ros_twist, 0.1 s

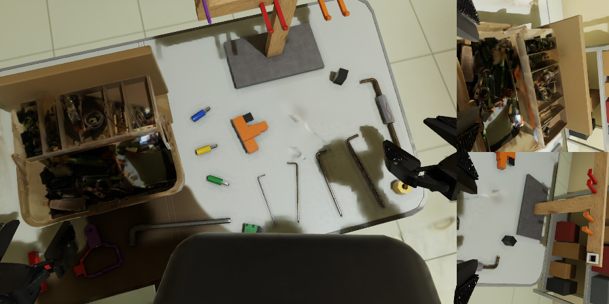R 272 -340 156, 80 21 -56, 25 -97 0, 82. L 261 344 142, 77 -20 -61, -25 -97 1, 82. Camera 156 24 780, 23 -5 -97, -23 -97 0

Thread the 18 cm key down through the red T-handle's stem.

right_twist: {linear: {x: -0.008, y: -0.016, z: -0.029}, angular: {x: -0.01, y: 0.16, z: 0.00}}
right_gripper: {position: 0.042}
left_twist: {linear: {x: -0.032, y: 0.023, z: -0.028}, angular: {x: 0.01, y: -0.01, z: 0.07}}
left_gripper: {position: 0.044}
